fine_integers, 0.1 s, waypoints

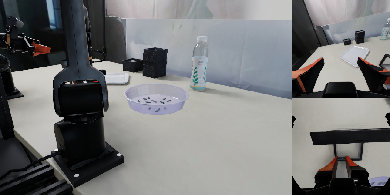R 185 3 27, 0 2 -100, 100 -7 -1, 26. L 170 294 177, 98 3 -21, -1 -98 -17, 100. Camera -194 -637 289, 69 63 -36, 67 -74 0
18534,289,2713,-22817,-21278,-208,2587,17008,29367,17656,-23389,1740,-18858,9980

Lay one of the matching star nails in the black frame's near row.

18568,78,2302,-22811,-21361,-408,2230,17010,29362,17663,-23388,1740,-18863,9980
